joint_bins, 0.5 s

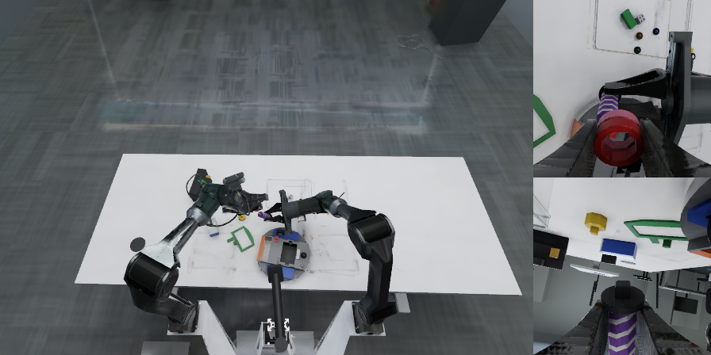R joints 22 116 -64 83 59 35, 319 24 108, -4 89 -45, -98 -13 -18, 19. L joints -26 89 -69 -24 50 -24, 311 68 201, 24 -44 -87, 7 -88 46, 30. Camera -110 8 1059, 53 2 -85, 1 -100 -2

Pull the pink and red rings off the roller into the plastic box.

128 128 128 128 128 128 0 125 178 70 142 140 84 0
